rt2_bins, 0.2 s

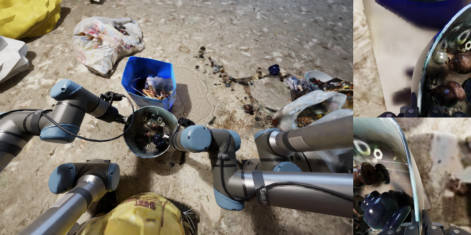R 158 21 151, 12 25 -96, -41 -87 -27, 8. L 255 255 161, -6 -32 -94, -20 -92 33, 9. Camera 72 -2 761, 34 0 -94, 0 -100 0

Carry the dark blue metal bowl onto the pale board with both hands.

0 126 136 126 129 129 121 254 132 133 125 127 129 122 254
